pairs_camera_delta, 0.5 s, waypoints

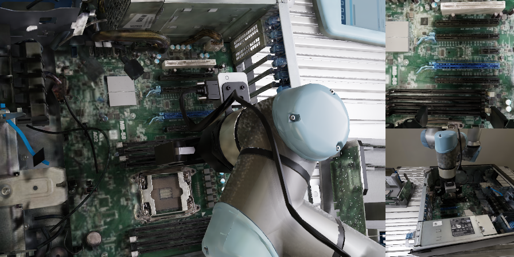R -2 42 759, -39 16 90, 91 -6 41, 86. Camera 745, 34 -16 -93

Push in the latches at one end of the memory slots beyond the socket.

position x=+6 y=-17 z=+7 rotation rx=+0.0 ry=-0.2 rz=+0.0 grip=+1
